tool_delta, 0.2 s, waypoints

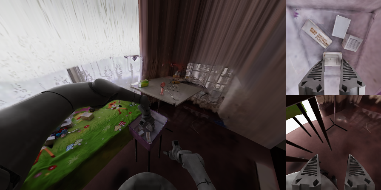R 252 855 390, 0 87 50, 100 1 0, 119. L 69 676 543, 19 95 24, -76 -1 65, 71. Base. Camera 598, -1 50 87, 100 1 0

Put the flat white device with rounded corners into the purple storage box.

R500500500 L499499501500500499497 B500500500
